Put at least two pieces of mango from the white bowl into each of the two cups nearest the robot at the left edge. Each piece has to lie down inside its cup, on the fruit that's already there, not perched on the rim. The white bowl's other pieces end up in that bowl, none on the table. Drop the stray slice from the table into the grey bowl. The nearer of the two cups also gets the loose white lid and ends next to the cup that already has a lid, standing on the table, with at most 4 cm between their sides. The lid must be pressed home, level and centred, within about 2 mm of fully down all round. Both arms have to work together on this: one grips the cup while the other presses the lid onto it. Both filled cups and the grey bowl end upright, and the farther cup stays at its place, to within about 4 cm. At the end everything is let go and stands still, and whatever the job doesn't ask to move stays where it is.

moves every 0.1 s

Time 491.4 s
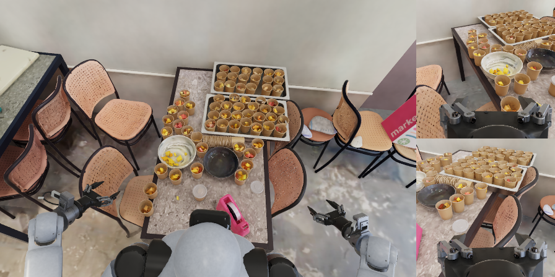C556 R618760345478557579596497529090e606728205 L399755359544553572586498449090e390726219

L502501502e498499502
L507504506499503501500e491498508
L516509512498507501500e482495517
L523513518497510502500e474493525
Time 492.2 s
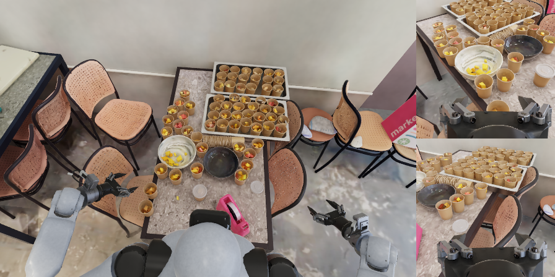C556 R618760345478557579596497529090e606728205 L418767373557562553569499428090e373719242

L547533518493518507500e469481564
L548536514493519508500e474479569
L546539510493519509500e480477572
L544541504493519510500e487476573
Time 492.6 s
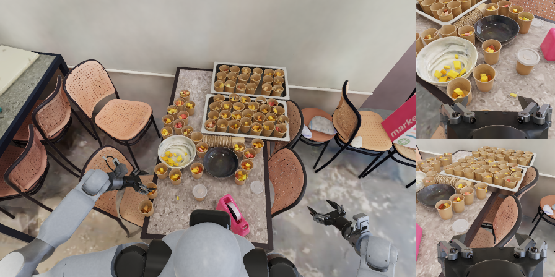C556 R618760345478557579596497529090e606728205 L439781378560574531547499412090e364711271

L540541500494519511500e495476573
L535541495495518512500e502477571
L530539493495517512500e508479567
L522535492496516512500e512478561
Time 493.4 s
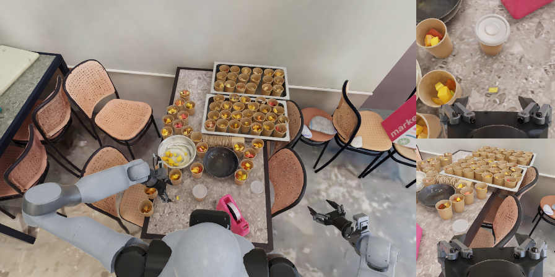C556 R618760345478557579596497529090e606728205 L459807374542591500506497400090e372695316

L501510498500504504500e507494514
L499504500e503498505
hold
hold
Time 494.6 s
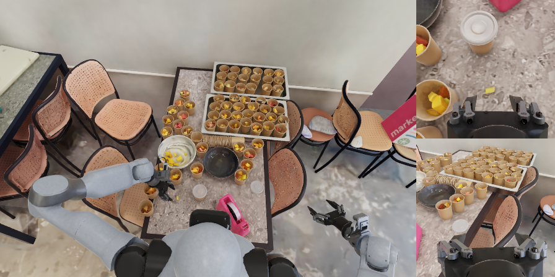C556 R618760345478557579596497529090e606728205 L460809373538592494488499401054e376693322

L501502503502519503468
L501502501502519502480
L500503501501518502491
L501503501501518502500
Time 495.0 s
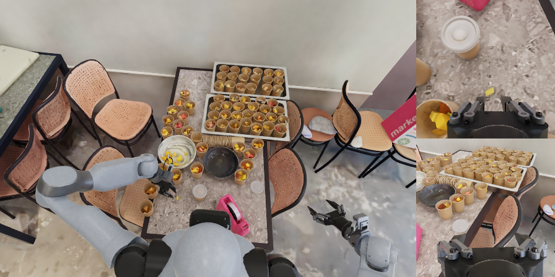C556 R618760345478557579596497529090e606728205 L461810374533594488464501407029e380690329

L501502502501519503500
L500503500501519503500
L501503501502518502500
L500503500501518502500
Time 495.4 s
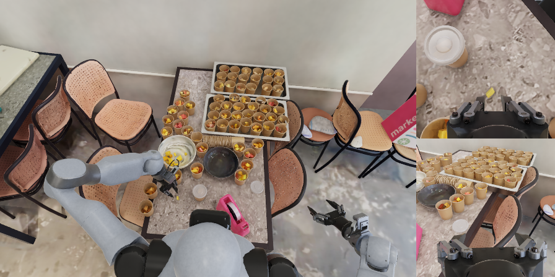C556 R618760345478557579596497529090e606728205 L463810374525595482436502423029e386687336

L500503500501519503500
L500503501502519503500
L501503500501519502500
L500504500501519502500
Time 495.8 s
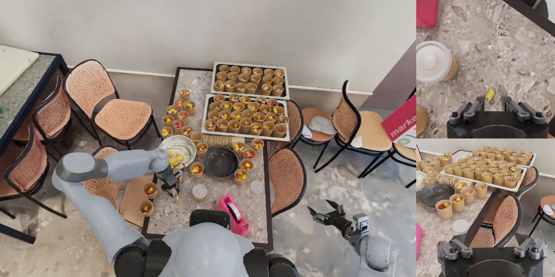C556 R618760345478557579596497529090e606728205 L465811374516596479417501445029e392685341

L500504501501518503500
L501503500501518503500
L501503500502519503500
L500503500501519502500
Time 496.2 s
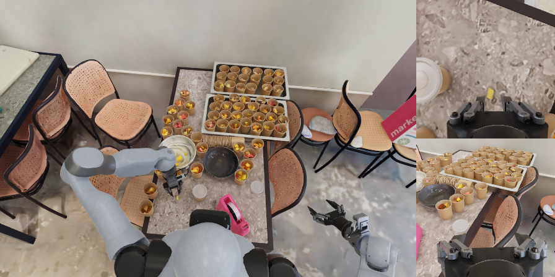C556 R618760345478557579596497529090e606728205 L466813374506597478405499470029e398684345

L501503499501519502500
L501509501501511501500
L503512500500504500500
L500513500500502501500
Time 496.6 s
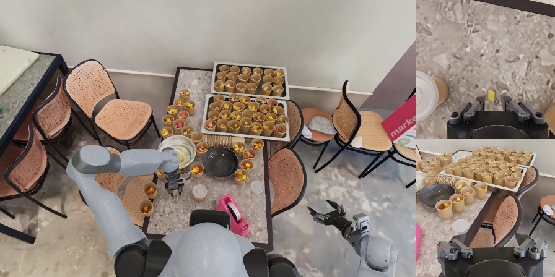C556 R618760345478557579596497529090e606728205 L467816373501598479401498484029e401685348

L500510500
L500508500500501500500
L500507501
L500506500
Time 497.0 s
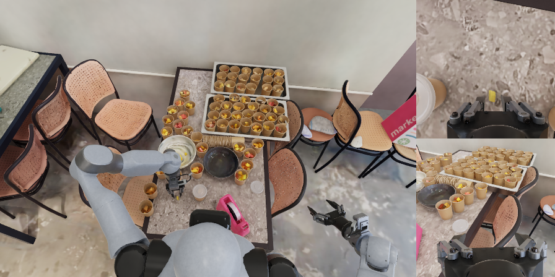C556 R618760345478557579596497529090e606728205 L467819373501598479401498486029e403687350

L500506500499501500500
L500506500
L500506501
L499504500500501500500
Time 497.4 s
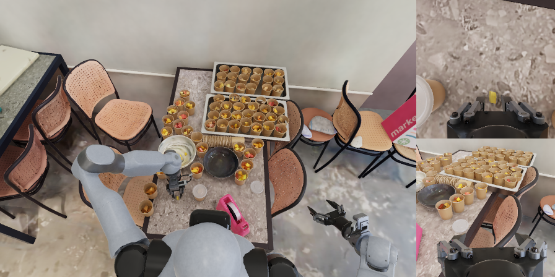C556 R618760345478557579596497529090e606728205 L467821373500598479401498487029e404688351

L499502500
hold
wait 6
L499501500500500501494
L499501500500500501494
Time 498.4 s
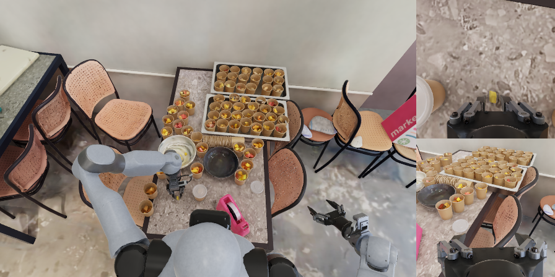C556 R618760345478557579596497529090e606728205 L467821373500598479401497488026e404688351

L499501500500500500488
L499501500500500500488
L499501499500499500488
L500501499500499500491
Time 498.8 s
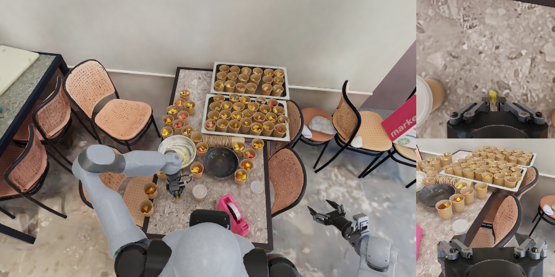C556 R618760345478557579596497529090e606728205 L467821374500598479401497487010e404688351

L500500499500500500493
L500500499500500500495
L500500500500500500495
L500500500500500500495
L500500500500500500495
L505481504500500500504
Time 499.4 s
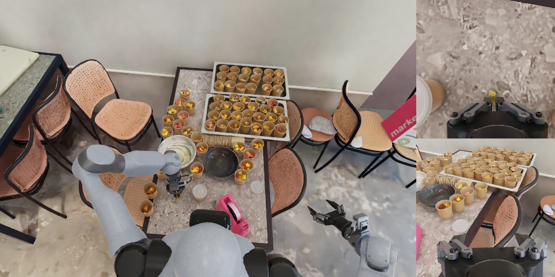C556 R618760345478557579596497529090e606728205 L467821373500598479401497487007e404688351

L509463508
L521460521
L528467526
L530470530
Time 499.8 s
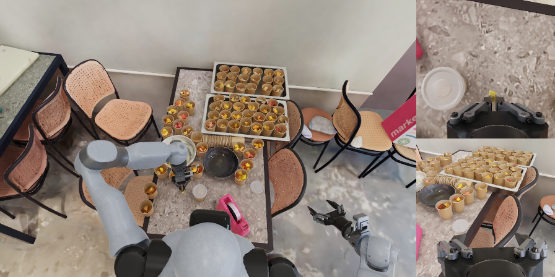C556 R618760345478557579596497529090e606728205 L476806379500598478401497487007e409681352

L529470532
L530470532
L530470532
L518481522
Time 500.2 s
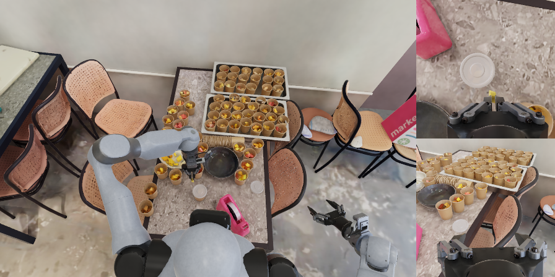C556 R618760345478557579596497529090e606728205 L488795389500598478401497487007e419677355

L505493511
L499500502
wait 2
L502500501499499499500e501500500
L510501500499495497500e502501501
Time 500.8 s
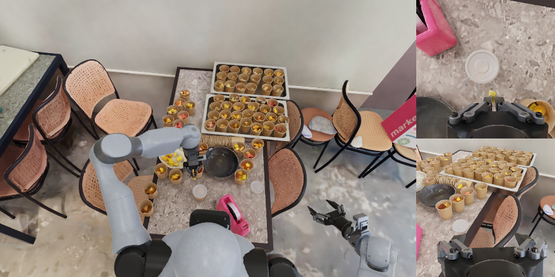C556 R618760345478557579596497529090e606728205 L489794391502598478401498485007e420677356

L521503500498490495500e504503503
L532504500497486492500e507504504
L539504504497481490500e508505505
L543503509496477490500e510506506
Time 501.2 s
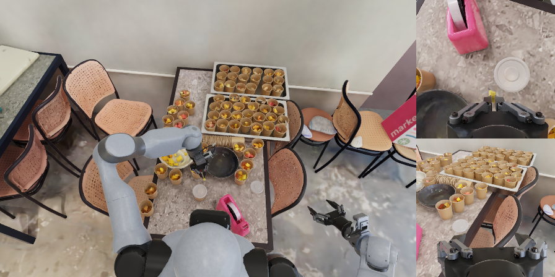C556 R618760345478557579596497529090e606728205 L503795391519595476408509462007e423679357

L545504515495474490500e512507507
L544504521496471490500e513508507
L539505527496469491500e512508507
L534507531495468493500e513509507
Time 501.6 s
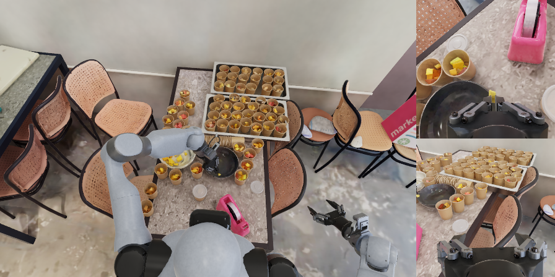C556 R618760345478557579596497529090e606728205 L520797400542589482436516425007e428682360

L527510535495467495500e515510507
L519512536495468497500e514510507
L510515535495469499500e514510506
L504517532495470501500e514510506
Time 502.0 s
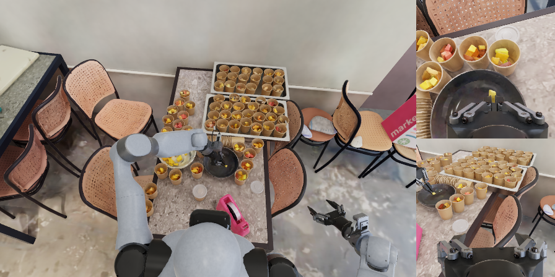C556 R618760345478557579596497529090e606728205 L527802414551586498479510403007e434686362

L497519525494473503500e513510505
L493519519494476504500e512509504
L490519515494478505500e511508504
L490517510495482504500e510507503
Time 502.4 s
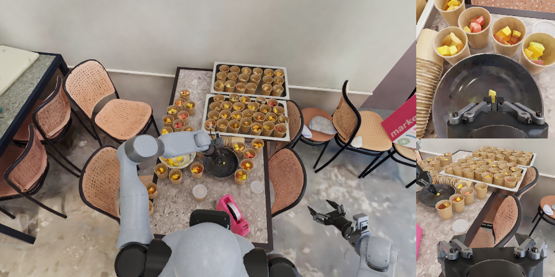C556 R618760345478557579596497529090e606728205 L523810420545589507514501401006e438689364

L491514507496487504500e508506502
L492511504497490504500e506505502
L497505502498494502500e504503501
L499502500e501501500
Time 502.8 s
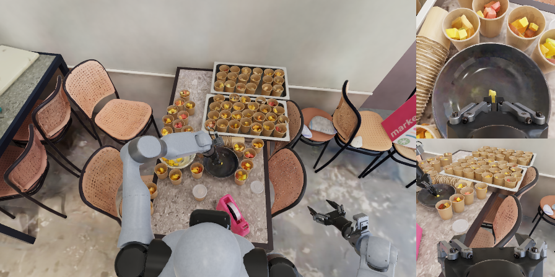C556 R618760345478557579596497529090e606728205 L521813421540591508526497403006e440691364

hold
hold
hold
hold
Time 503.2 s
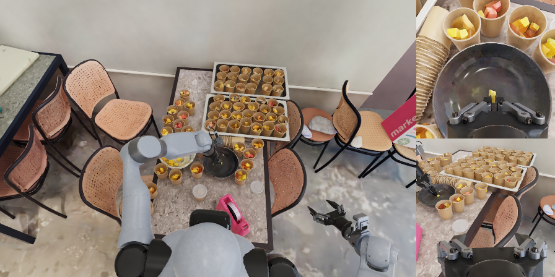C556 R618760345478557579596497529090e606728205 L520813422540591508526497403006e440691364

hold
hold
hold
hold
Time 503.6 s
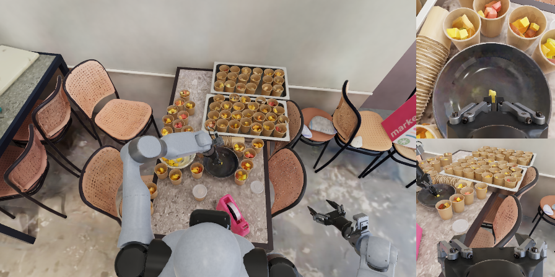C556 R618760345478557579596497529090e606728205 L520813422540591508526497403006e441691364

L500500500500500500519
L500500500500500500519
L500500500500500500514
hold
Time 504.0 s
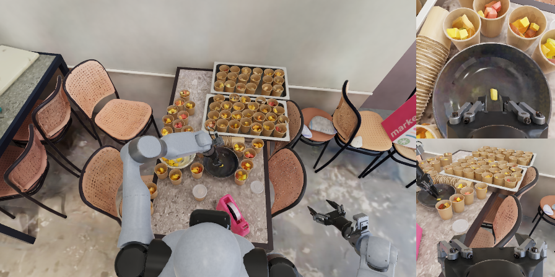C556 R618760345478557579596497529090e606728205 L520813422540591508526497403024e440690364

hold
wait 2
L491487500
L482474500
L472469502
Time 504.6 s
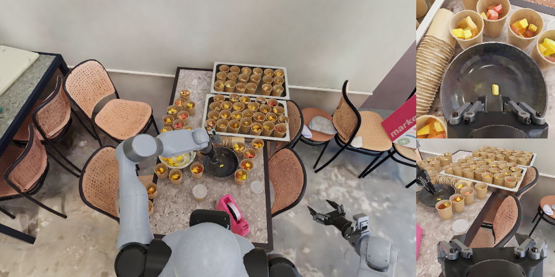C556 R618760345478557579596497529090e606728205 L516807422540591508526497404024e436686363

L468473501
L466477499
L467476500e484473486
L480485500e494480491
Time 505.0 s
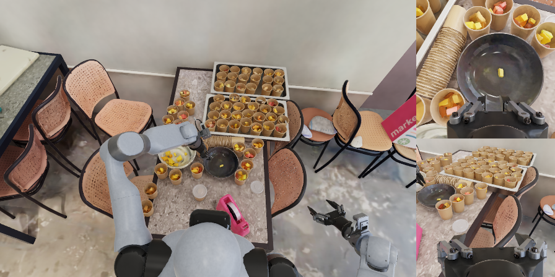C556 R618760345478557579596497529090e606728205 L503797423540591508526497404024e428678359

L492495500
L500502497
L500501498
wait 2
L471505504501494499500e485497494
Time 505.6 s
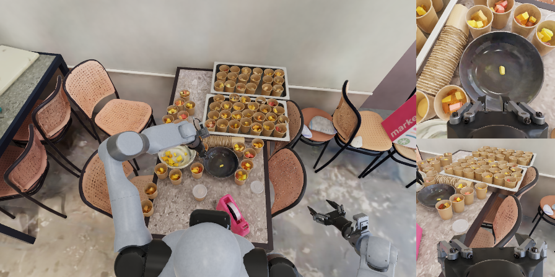C556 R618760345478557579596497529090e606728205 L501797423541591509527497404024e425676357

L408515511502479498500e455493479
L356526507502467498500e433493465
L377525494500471498500e445497468
L446514489499487499500e476499484
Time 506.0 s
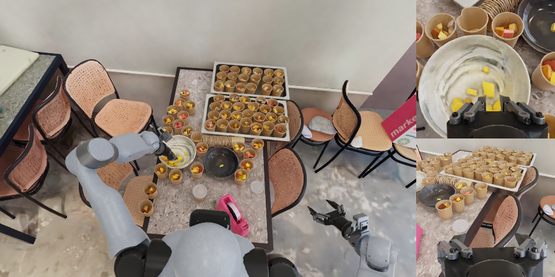C556 R618760345478557579596497529090e606728205 L457806425537589525560497420024e407674348

L493501496
L503497501
L501499501
hold
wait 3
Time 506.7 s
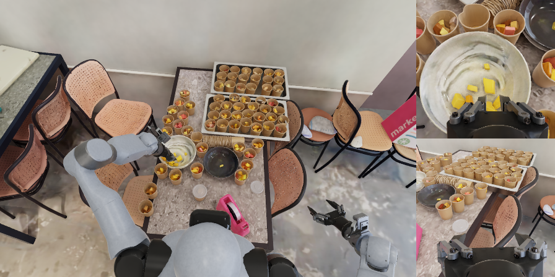C556 R618760345478557579596497529090e606728205 L456805424537589526560498420024e406674347

L506508508500496500517
L510515514500493500517
L510517513500494500512
L503510508500496500500
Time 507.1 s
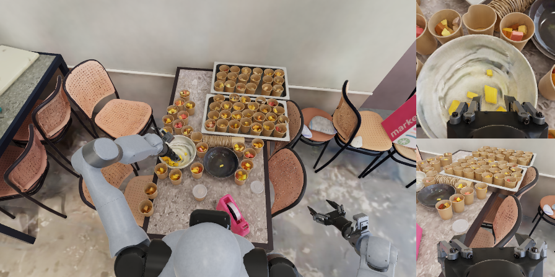C556 R618760345478557579596497529090e606728205 L460810428536589529566497425041e409678351

L500510504
L499512503
L499513502
L499510502
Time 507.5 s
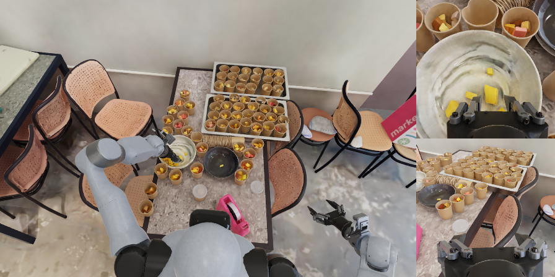C556 R618760345478557579596497529090e606728205 L461815429536589529567497426041e410681352

L499507503
L499506502
L499505502
L499505502
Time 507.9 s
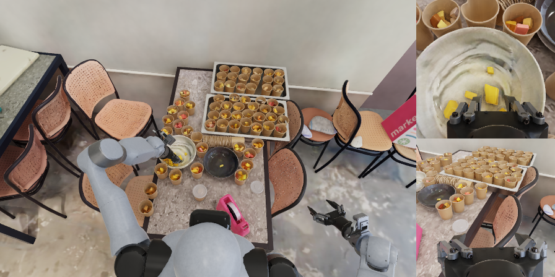C556 R618760345478557579596497529090e606728205 L461817429536589529567497426041e411682353

L499505502
L499505502
L499503502
L499501502
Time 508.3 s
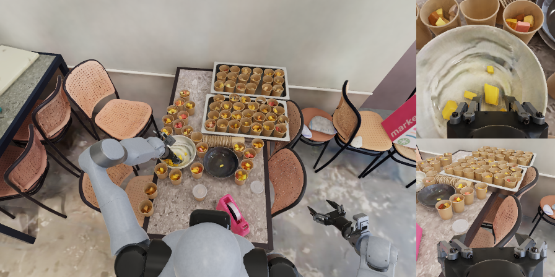C556 R618760345478557579596497529090e606728205 L461818429536589529567497426041e411683354

L499500502
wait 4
L500500500500500500494
L500500500500500500494
L500500500500500500488
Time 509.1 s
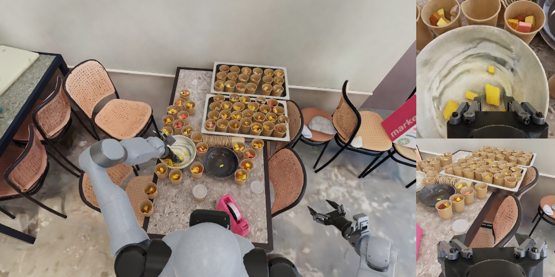C556 R618760345478557579596497529090e606728205 L461818429535589529567497426035e411684354

L500500500500500500488
L500500500500500500488
L500500500500500500488
L500500500500500500488
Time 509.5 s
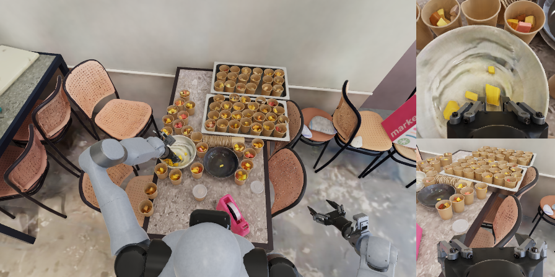C556 R618760345478557579596497529090e606728205 L461818429535589529567497426024e411684354

L500500500500500500488
L500500500500500500494
L500500500500500500494
L499480499500500500494
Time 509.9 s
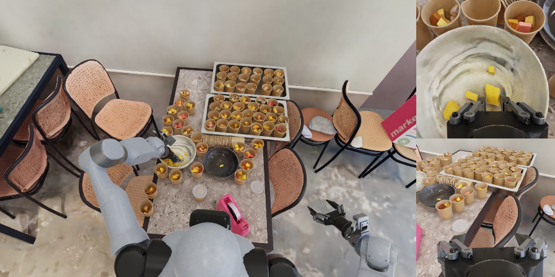C556 R618760345478557579596497529090e606728205 L460817429535589529567498426024e411682353

L499460498500500500504
L495454487
L490460472
L485469461
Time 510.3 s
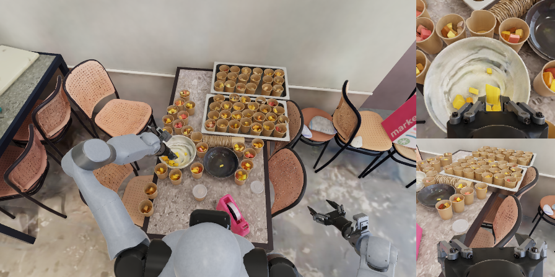C556 R618760345478557579596497529090e606728205 L457801423535589530567498426024e404671345

L486470459
L492484473
L499495489
L500501497
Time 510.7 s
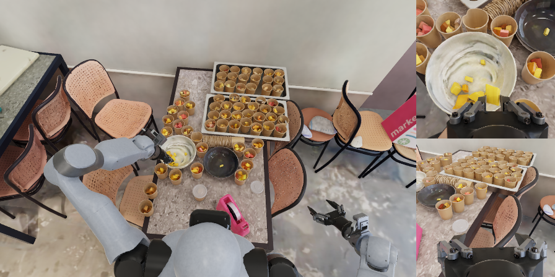C556 R618760345478557579596497529090e606728205 L454795416536589529567498426024e398666337

L500501498
L500501498
L499501498
L499501498
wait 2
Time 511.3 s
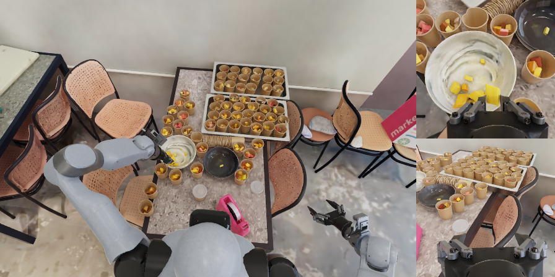C556 R618760345478557579596497529090e606728205 L454795415535589529567498426024e398666336

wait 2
L498499498501501500500e498499497
L493498492501504501500e495497493
L486497484501507503500e492493487
L479496477501510504500e489491481
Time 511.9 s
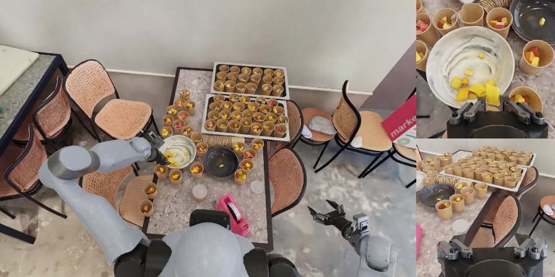C556 R618760345478557579596497529090e606728205 L449794411534590528561501420024e395664332

L475496468500513505500e486490476
L473498459499515506500e484490471
L474499452498516505500e483491468
L476501445497517505500e483492466
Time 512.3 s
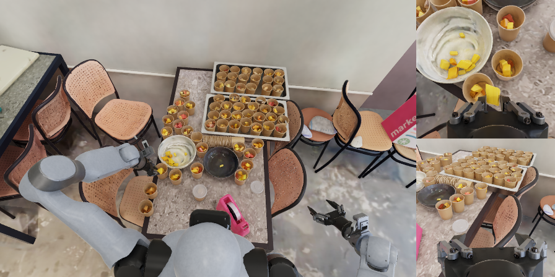C556 R618760345478557579596497529090e606728205 L437793394531593519540505408024e389661321

L478503442497518505500e483495465
L483505440496518504500e483498466
L487506441495518504500e484502468
L491506445495517503500e486504471
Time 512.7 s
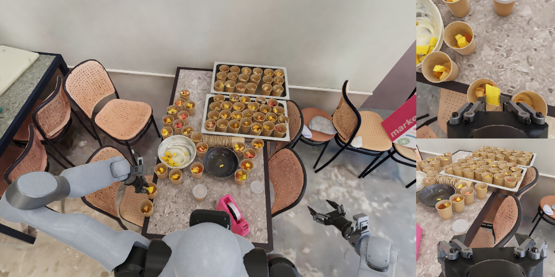C556 R618760345478557579596497529090e606728205 L429796371527596505513502401024e382660308

L494505452496515502500e488504474
L496504460497512502500e491504479
L499503471497509501500e493504485
L500502483498506500500e496503492
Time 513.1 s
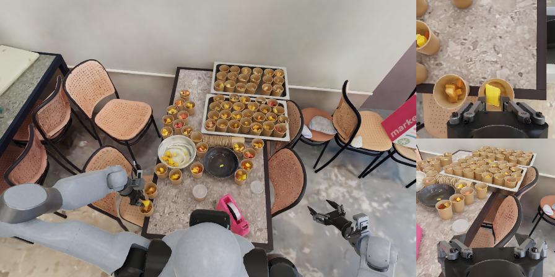C556 R618760345478557579596497529090e606728205 L427797357524597497497497400024e378662301

L500501494e498501496
L501500498
hold
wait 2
L501509500
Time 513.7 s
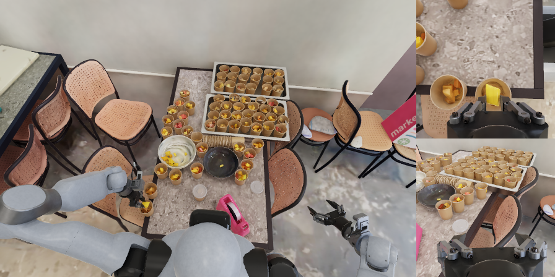C556 R618760345478557579596497529090e606728205 L427798356524597496495497400024e377663300

L501517500
L499518500
L498514502
L498511502
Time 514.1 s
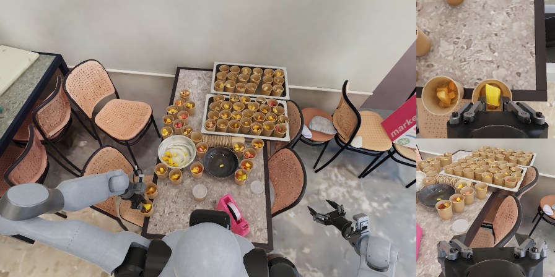C556 R618760345478557579596497529090e606728205 L428804356525597495495497400024e376667303

L498510502
L498508502
L498506503
L498505503
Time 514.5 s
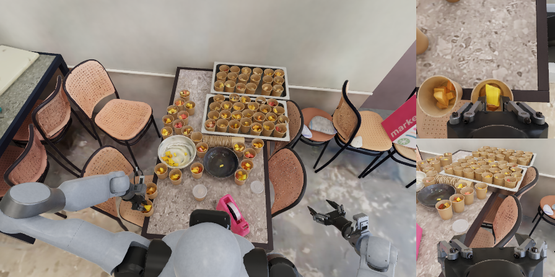C556 R618760345478557579596497529090e606728205 L428807356525597495495497400024e375669305

L498505503
L498506502
L498505502
L498503502
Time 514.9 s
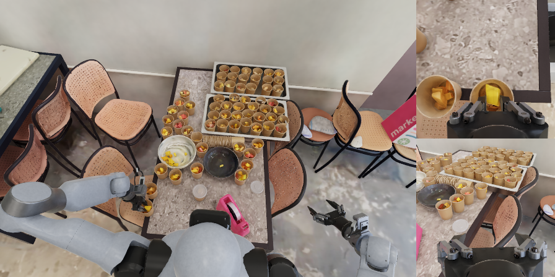C556 R618760345478557579596497529090e606728205 L428809355525597495495496400024e375670306

L498501503
L498501503
L498501503
L498500503
